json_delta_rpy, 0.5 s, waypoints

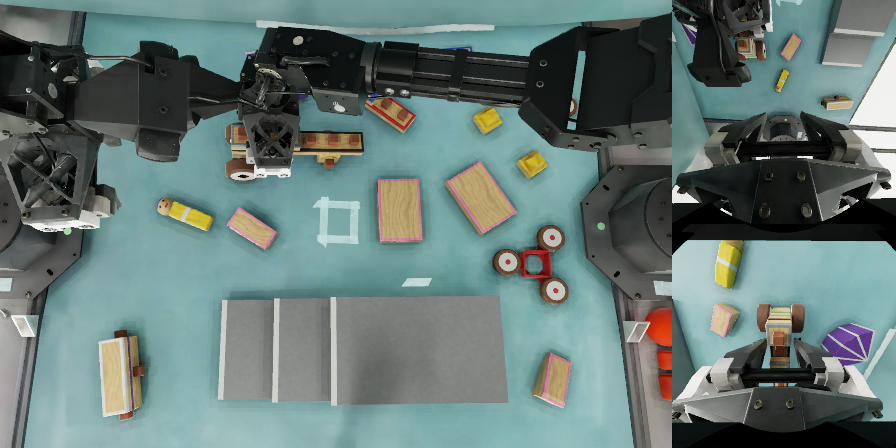R 121 98 56, -4 18 -98, 100 7 -2, 46. L 18 232 234, 0 1 -100, -100 -9 0, 60. Camera -131 8 668, 21 -1 -98, 0 -100 1

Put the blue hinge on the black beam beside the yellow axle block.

{"right": {"position": {"x": -27.3, "y": 11.0, "z": 38.4}, "rotation": {"roll": 9.5, "pitch": 1.3, "yaw": 1.0}, "grip": 0.70}, "left": {"position": {"x": -0.1, "y": -0.3, "z": 0.0}, "grip": 0.88}}
